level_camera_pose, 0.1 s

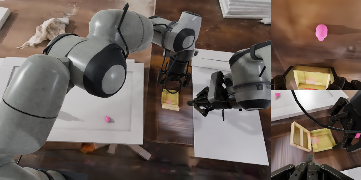R 266 798 364, -62 76 20, 31 0 95, 0. L 199 857 453, -9 88 -46, 100 6 -7, 75. Camera 865, 4 88 47, 100 -4 0
R567699341438576520531500595000 L550714363491588454600506493075

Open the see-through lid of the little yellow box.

R569697342437575521531500595000 L550714363491588454600506492064
